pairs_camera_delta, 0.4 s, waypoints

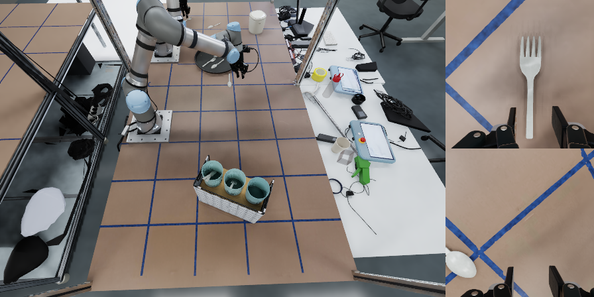R 123 -501 1326, 20 65 73, 77 36 -53, 40. L -348 -1241 1787, 0 48 88, 76 57 -31, 40. Camera 1022, 0 -48 -88

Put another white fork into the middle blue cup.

R: position x=-117 y=-108 z=+92 rotation rx=+8.3 ry=-2.1 rz=+5.7 grip=-1 | L: position x=+0 y=+0 z=+0 grip=-1
